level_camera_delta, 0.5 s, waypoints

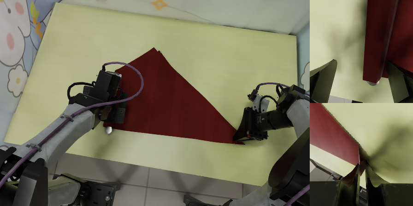R 283 786 133, -47 88 4, 87 47 -14, 9. L -177 774 214, -12 92 37, 98 17 -12, 87. Camera 802, 0 95 31, 100 0 0

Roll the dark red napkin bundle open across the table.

R508500500501498496491 L490504502498501500500
